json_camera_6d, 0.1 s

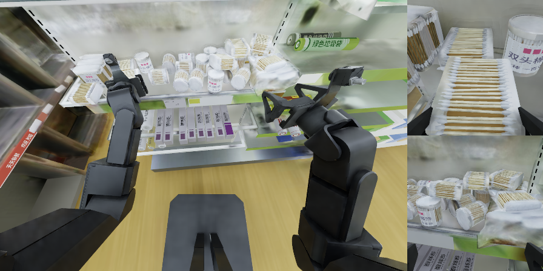R 208 -115 320, -29 -78 55, 96 -25 14, 99. L -292 -209 480, -34 -61 72, 93 -31 18, 71. Base. Camera 343, 0 -50 -87
{"right": {"position": [0.208, -0.115, 0.320], "rotation": [-0.028, -0.566, -0.824, 0.957, -0.254, 0.142], "gripper": 0.099}, "left": {"position": [-0.292, -0.209, 0.480], "rotation": [-0.107, -0.732, -0.673, 0.934, -0.305, 0.183], "gripper": 0.071}, "base": [0.000, 0.000, 0.000]}

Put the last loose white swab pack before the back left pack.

{"right": {"position": [0.208, -0.115, 0.320], "rotation": [-0.028, -0.567, -0.823, 0.957, -0.253, 0.143], "gripper": 0.099}, "left": {"position": [-0.292, -0.209, 0.480], "rotation": [-0.108, -0.733, -0.671, 0.934, -0.306, 0.183], "gripper": 0.036}, "base": [0.000, 0.000, 0.000]}
